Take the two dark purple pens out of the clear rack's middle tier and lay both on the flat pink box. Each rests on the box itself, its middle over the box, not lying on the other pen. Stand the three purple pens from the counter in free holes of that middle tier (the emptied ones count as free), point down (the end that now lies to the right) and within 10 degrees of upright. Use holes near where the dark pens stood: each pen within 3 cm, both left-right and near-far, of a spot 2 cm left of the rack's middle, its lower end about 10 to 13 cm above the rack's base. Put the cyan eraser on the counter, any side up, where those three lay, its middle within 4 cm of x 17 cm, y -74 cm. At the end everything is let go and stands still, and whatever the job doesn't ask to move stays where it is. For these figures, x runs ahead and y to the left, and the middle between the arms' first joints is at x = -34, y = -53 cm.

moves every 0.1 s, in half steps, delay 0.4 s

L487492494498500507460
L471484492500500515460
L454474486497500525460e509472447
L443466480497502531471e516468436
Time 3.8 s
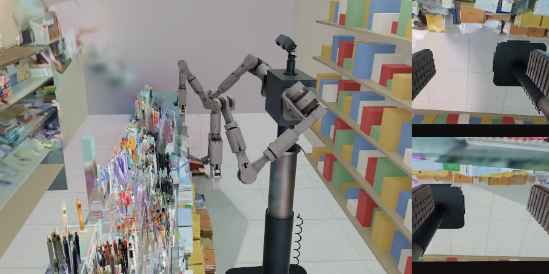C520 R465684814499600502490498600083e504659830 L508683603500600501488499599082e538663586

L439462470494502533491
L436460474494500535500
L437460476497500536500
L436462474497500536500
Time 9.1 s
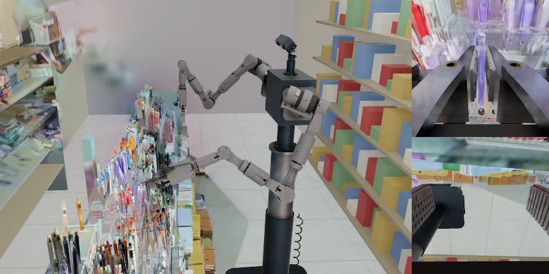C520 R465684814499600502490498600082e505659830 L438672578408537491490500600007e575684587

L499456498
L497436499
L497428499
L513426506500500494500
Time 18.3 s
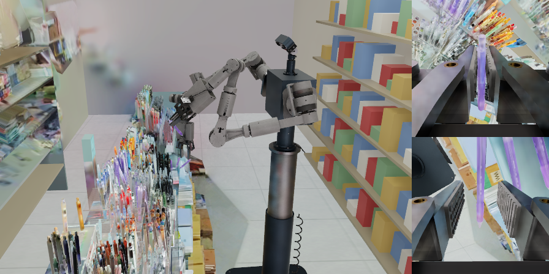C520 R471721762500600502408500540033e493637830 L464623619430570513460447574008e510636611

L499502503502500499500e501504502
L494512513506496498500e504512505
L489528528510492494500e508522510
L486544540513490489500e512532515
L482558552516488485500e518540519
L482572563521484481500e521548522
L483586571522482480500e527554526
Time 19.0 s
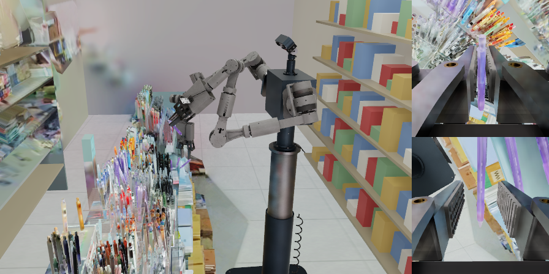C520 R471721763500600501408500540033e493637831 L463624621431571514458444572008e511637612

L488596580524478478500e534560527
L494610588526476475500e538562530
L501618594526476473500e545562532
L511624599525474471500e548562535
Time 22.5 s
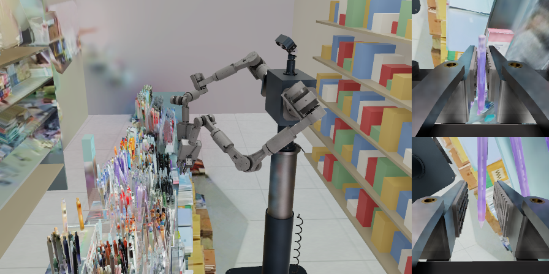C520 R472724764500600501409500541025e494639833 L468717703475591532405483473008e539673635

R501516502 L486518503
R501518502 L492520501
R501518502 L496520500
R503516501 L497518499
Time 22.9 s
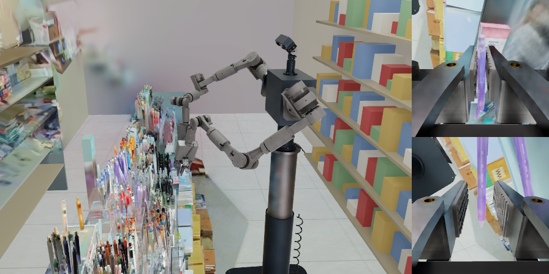C520 R473725765500600501409500541025e494639834 L464719706476592531405484474008e536670636

R502514499 L500516500
R500508500 L502508499e496498491
Le494496490
R500500500498500501475 L499500498498502501510
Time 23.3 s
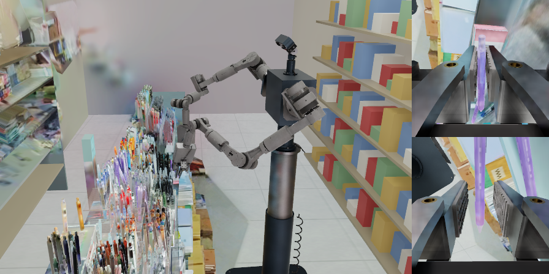C520 R472728766500600501409500541025e495641834 L462723706476592530405484474008e535670636

R500500500498500501475 L500500500500500500510
R503500501500500500485 L500500500500500500508
R497498497
hold
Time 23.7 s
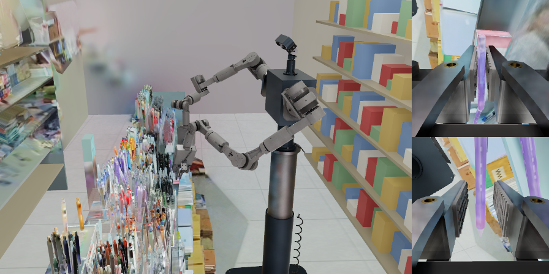C520 R472730766500600501409500541021e495641834 L463725705476592530405483474008e535670635

R501502502500500500494
R501502502500500500494
R503502501500500500494
R503480501 L501482497
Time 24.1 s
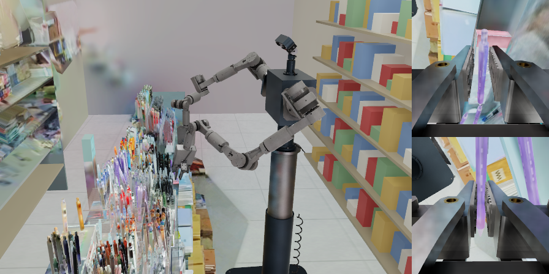C520 R472729765500600500409500541008e495641835 L463725705476592530405483474015e535670635

R500458500 L502466493
R498448479501498504494 L503450490503504503512
R496442458501494508494 L506444487507508506512
R501438431501488513494 L512438480507514508510
R500436414502486516494 L516434474510518509500
R501434405503486518494 L513430473511520511500
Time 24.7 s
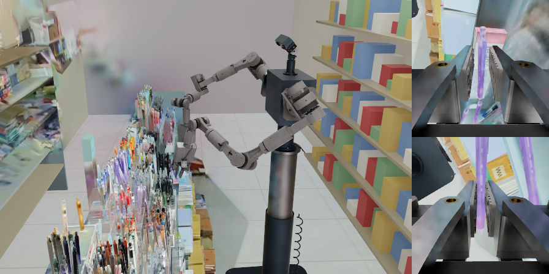C520 R473725766500600502409499541008e494639833 L463720705476592530405483475016e534669633

R502434407505486517493 L513432473511520511500
R502434407505484517494 L514430475511518511500
R501434405503484518494 L515430473511518511500e490488442
R502434407502486516494 L514430475511520511500e487484441
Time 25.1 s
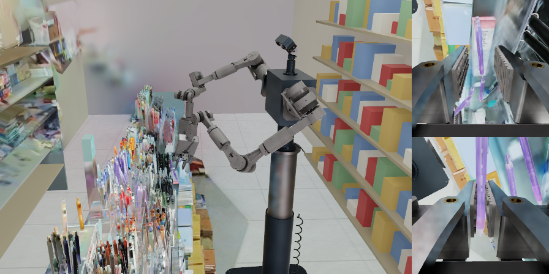C520 R472712751490599502407490534008e491633821 L466706701474588539404478485026e534669626

R502434407502486516494 L512432471511518511500
R501436409504486516494 L513432473511518511500
R502440413504486516494 L513436473510518509500
R503454432503490512494 L510450481507514508500
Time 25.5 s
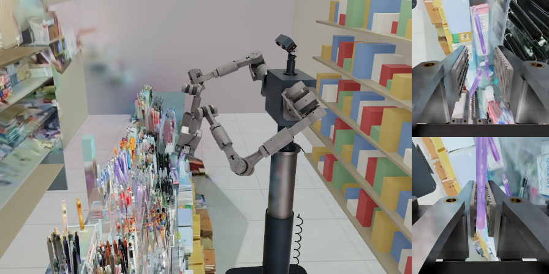C520 R472698732477597504406477523008e490626801 L470692696474583550404472497026e533668616

R502466452502492510493 L505462485507508506500
R501482476500496506493 L503482492
R502496493 L499494498
hold
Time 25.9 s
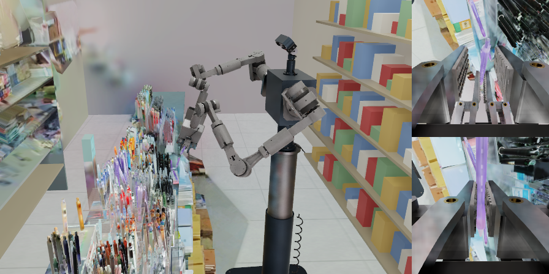C520 R472686714466594504407466514008e493617784 L473678691476577559407465508026e531666608

hold
R505488491
R512474482
R515468479
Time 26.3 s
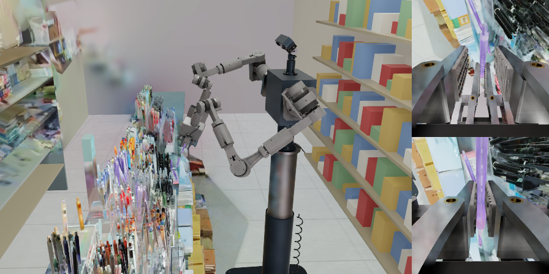C520 R472683710463593504408463511008e495614778 L474675690476575562408463510026e531665605

R515468479
R511470485
R510474487
R506486493
R501496497
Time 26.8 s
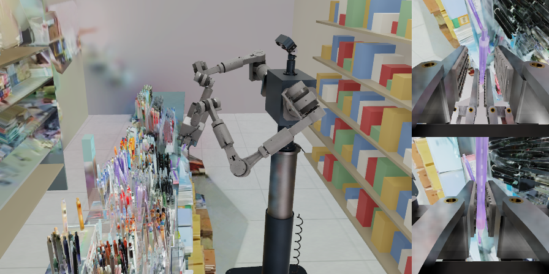C520 R474678707462592504408462511008e496611775 L474675690476575562408463510026e531665605

hold
hold
L500500500500500500481
L500500500500500500480
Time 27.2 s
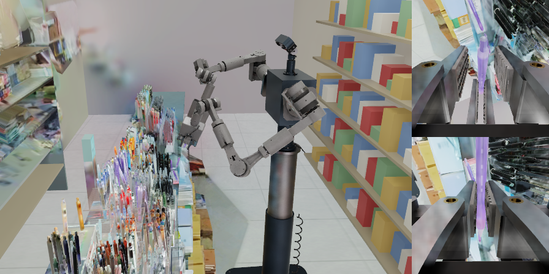C520 R476674705462592504408462511008e497609772 L474675690476575562408463510026e531665605

L500500500500500500487
hold
hold
hold
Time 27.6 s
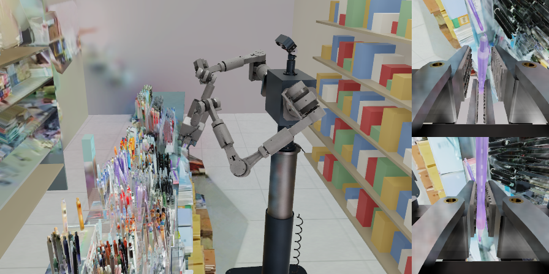C520 R476674705462592504408462511008e497609772 L474675690476575562408463510013e531665605

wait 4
R500500500499500498517
R500498500500500500517
R502500499500500500516
R500500500500498500506
hold
hold
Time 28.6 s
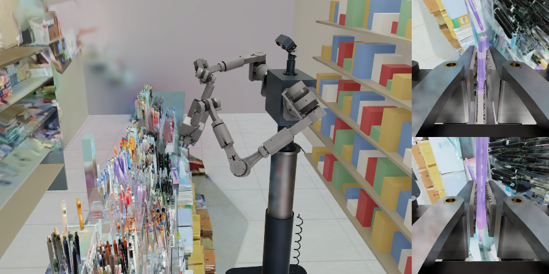C520 R476674705462593504408462511014e497609772 L474675690477575562408463510008e531665605

hold
R508482499500500500511
R515466500500500500511
R516454524500500500509
R517448549
R512448564
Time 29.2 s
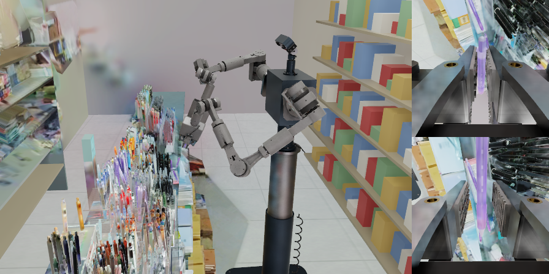C520 R476673705463593504408462511024e497608773 L474675690477575562408463510008e531665605

R513452566
R507464551
R504476537
R503488518
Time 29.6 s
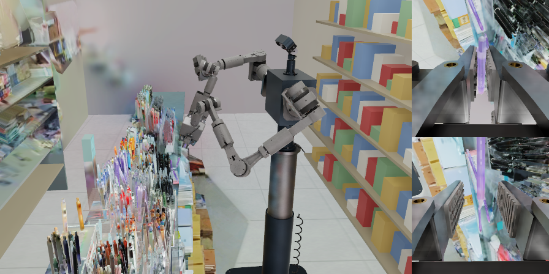C520 R480664712463593505408463511033e495604776 L474675690477575562408463510008e531665605

R500496504
hold
hold
L496498495497502503500e496494495
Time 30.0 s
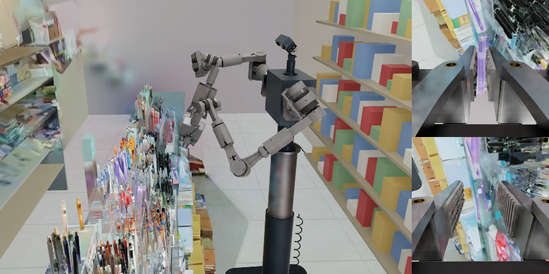C520 R482657722463593505408462511033e491602783 L474675690477575562408463510008e531665605

L486494482492508512500e490482480
L475484465484514524500e482466460
L464476446475518534500e475448441
L455470430466524539500e473430425
L448468411459528542500e474414413
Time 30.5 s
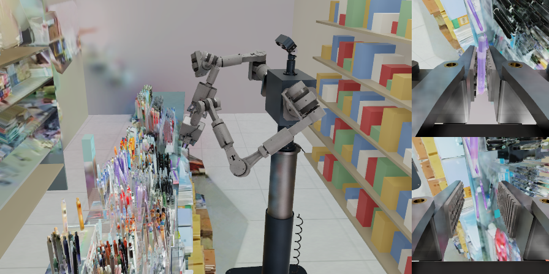C520 R482657722462593505408462511033e491601784 L473674689476575561409461512008e530663604

L445464393453530544500e483400403
L447464377448532542500e496392398
L450462363444532539500e509384398
L456460350442530534500e525380400
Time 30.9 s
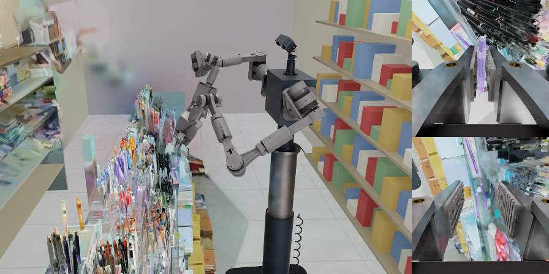C520 R482657722462593505408462511033e491601784 L465669677465580550425445536008e526651591

L466462337442526527500e540382405
L475462333444524522500e554388412
L486466334448520516500e564398421
L496468338454514509500e570410432
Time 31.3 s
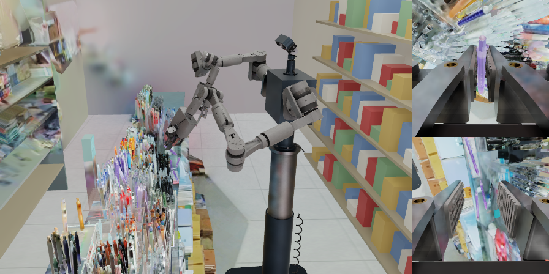C520 R482657722462593505408462511033e491601784 L455662651451582529456448573008e526629571

L507472349459512505500e572422444
L512476366467508504500e570438453
L517482390475506501500e561452463
L515488419482504498500e544466476
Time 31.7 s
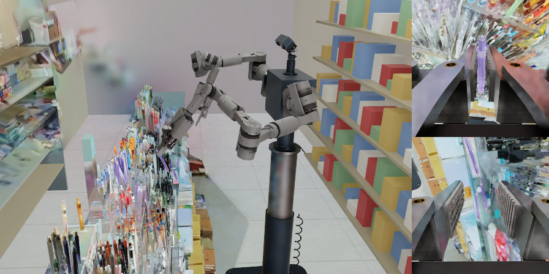C520 R482657722462593505408462511033e491601784 L451655617442581506477477594008e537607554

L510492453489502500500e525482488
L503496481e509494496
hold
hold
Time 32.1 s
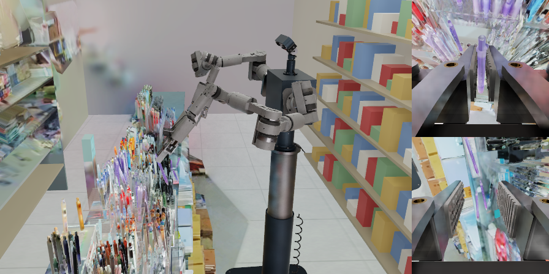C520 R482657722462593505408462511033e491601784 L453651592441580492484498599008e549595545

hold
hold
L491502499501498502500e496502501
L468504495499498509500e494510502
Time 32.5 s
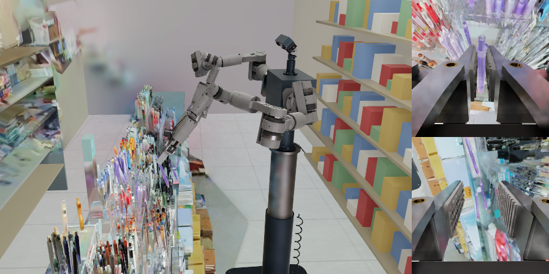C520 R482657722462593505408462511033e491601784 L454650588441580490485501599008e552593543

L443508492498500518500e493520503
L429514489498500522500e491528504
L425520491496502523500e489534504
L433526499495506521500e491536504
L446530504497508519500e493534503
L463526504497506514500e496528501
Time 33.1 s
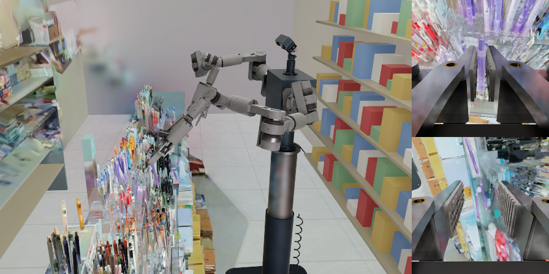C520 R482657722462593505408462511033e491601784 L445650587433573489484500599008e551596544

L480520504497504508500e496518501
L493510503e498508501
hold
hold
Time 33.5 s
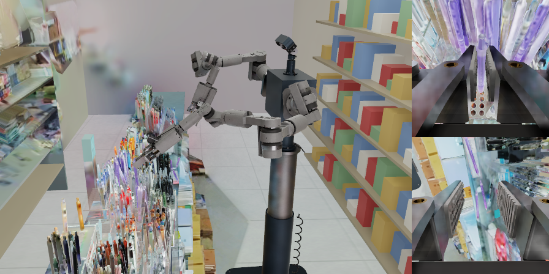C520 R482657722462593505408462511033e491601784 L432654587421561491489501599008e550602544

hold
hold
L502512499e500504500
L503534501e500514500
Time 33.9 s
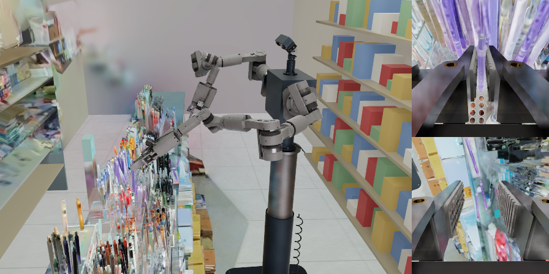C520 R482657722462593505408462511033e491601784 L430656588420559491490502599008e549604545

L503540503501500497500e499516503
L503524501e498508501
L502506499
hold
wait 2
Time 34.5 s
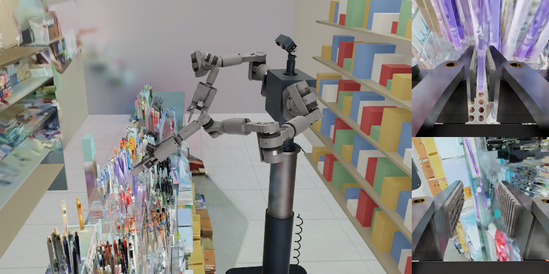C520 R482657722462593505408462511033e491601784 L430661588420560491490501599008e549606545

L498504501
L501508502
L501510502
L500512500
L500512500
L500510500
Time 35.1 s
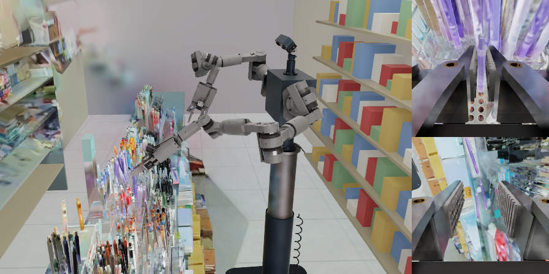C520 R482657722462593505408462511033e491601784 L430662588420560491490501599008e549607545

L500510500
L500508500
L500508500
L500506500
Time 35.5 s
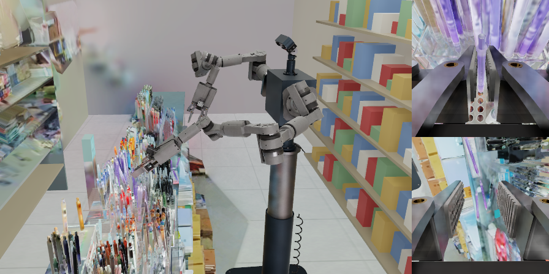C520 R482657722462593505408462511033e491601784 L430664588420560491490501599008e549608545

L500506500
L500506500
L500506500
L502504499
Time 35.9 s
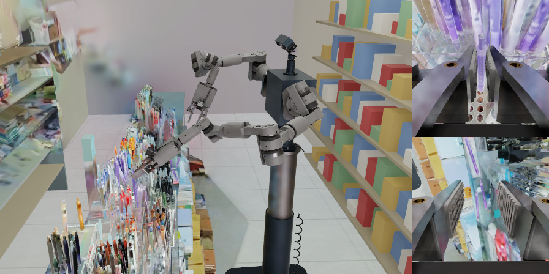C520 R482657722462593505408462511033e491601784 L430665588420560491490501599008e549608545

L500504500
L500506500
L500506500
L500506500
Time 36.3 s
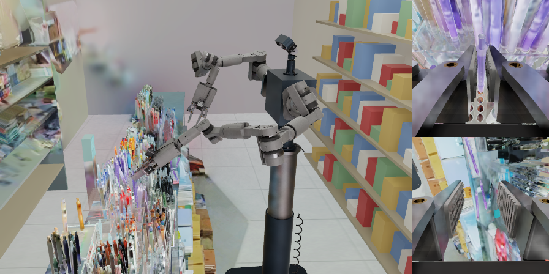C520 R482657722462593505408462511033e491601784 L430667588420560491490501599008e549609545

L500504500
L500504500
L500504500
Le502512499
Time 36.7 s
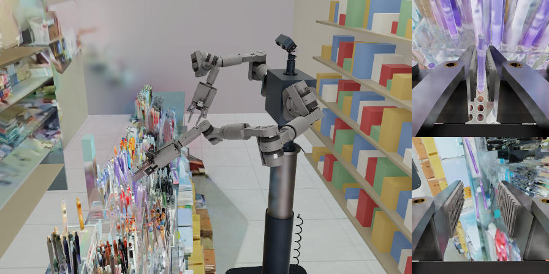C520 R482657722462593505408462511033e491601784 L430668588420560491490501599008e549609545

Le502510499
hold
hold
hold
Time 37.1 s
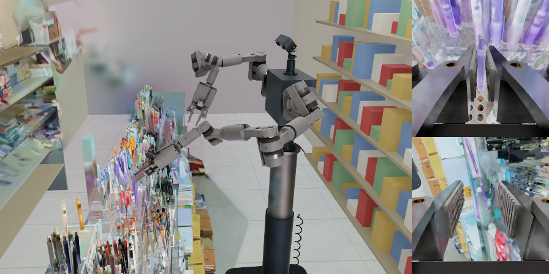C520 R482657722462593505408462511033e491601784 L430669588420560491490501599008e549610545

L500500500500500500511
L500500500500500500511
L500500500500500500510
hold
hold
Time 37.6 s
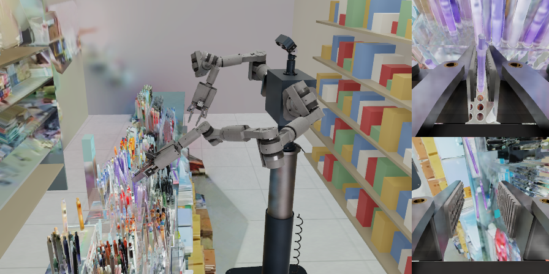C520 R482657722462593505408462511033e491601784 L430669588420560491490501599008e549611545

hold
hold
L516488502500500500507
L532478505500500500507
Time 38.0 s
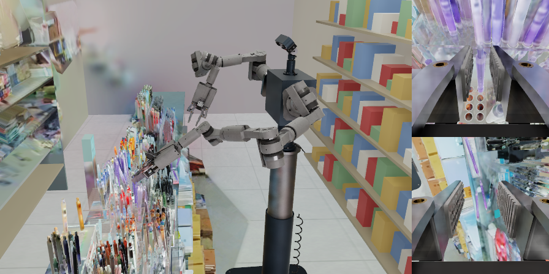C520 R482657722462593505408462511033e491601784 L430669588420560491490501599017e550611545

L547466499500500504505
L555458493500500506500
L559454475500500515500
L557450458499500526500
L548468459497500520500
L537484468498500512500
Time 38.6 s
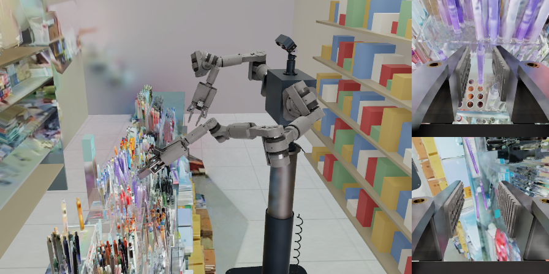C520 R482657722462593505408462511033e491601784 L438664588419559491490501599022e555608542

L518492484500500506500e529502491
L505500491e509510496
hold
hold
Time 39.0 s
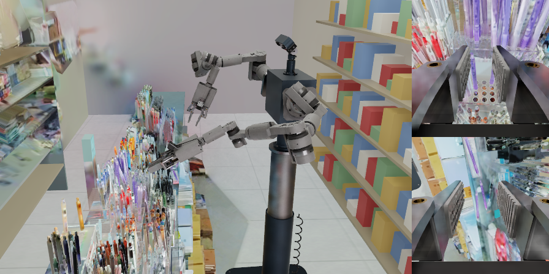C520 R482657722462593505408462511033e491601784 L448654582411546491490500600022e569603536

hold
hold
L498508501e496508501
L493528498499498503500e494526502
